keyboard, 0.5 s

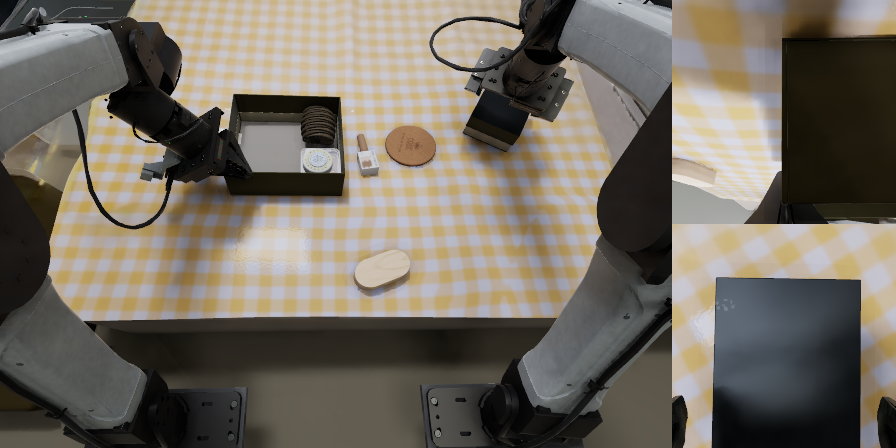R 301 462 447, 23 89 39, 87 -1 -49, 97. L -143 467 297, 53 84 -3, -4 6 100, 2. Camera 551, 0 91 41, 100 0 0

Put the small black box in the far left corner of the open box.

R> d3 f11 j1 L> x2
